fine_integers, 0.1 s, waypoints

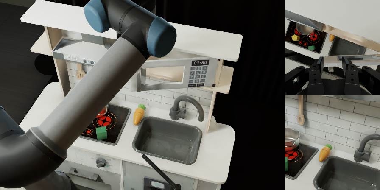R 409 -27 419, 21 9 -97, 35 -94 -1, 36. Camera -445 -300 1140, 67 21 -71, 30 -95 0
40877,-2657,41864,-30268,-5437,-3394,3583

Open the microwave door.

42306,-2284,38514,-30200,-5452,-3967,3573
